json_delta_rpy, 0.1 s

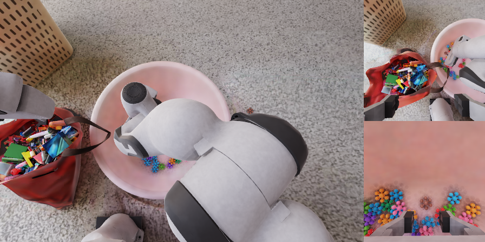R 446 153 57, 7 12 -99, 88 -47 0, 35. L 330 341 442, -1 2 -100, -1 -100 -2, 77. Camera 190 -10 871, 27 -1 -96, -2 -100 0

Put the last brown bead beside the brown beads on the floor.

{"right": {"position": {"x": 0.2, "y": 0.5, "z": -6.0}}}
